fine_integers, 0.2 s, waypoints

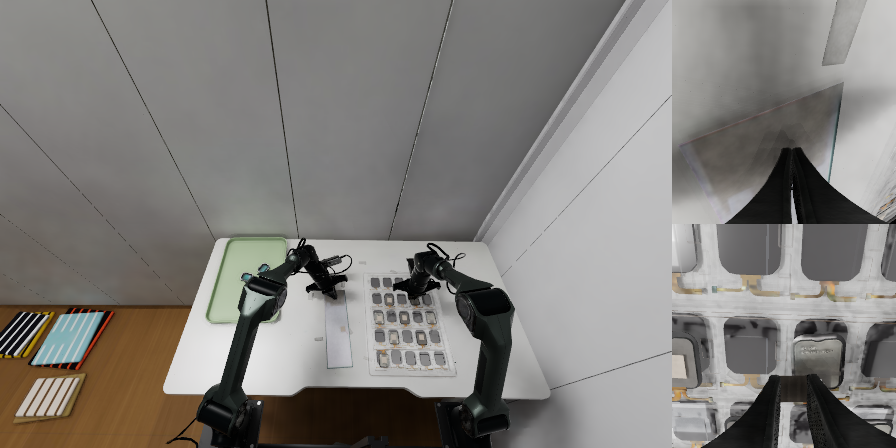R 379 -235 46, -3 1 -100, 6 -100 -1, 15. L 390 47 17, -25 -47 -85, 6 -88 47, 0. Camera -78 52 977, 65 0 -76, 1 -100 1
37947,-23517,4601,-31329,-886,513,1467,38970,4663,1670,26257,-96,-3528,0

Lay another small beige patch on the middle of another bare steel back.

38242,-24604,4933,-31351,-1019,142,1006,38583,5234,399,26463,5,-3784,0
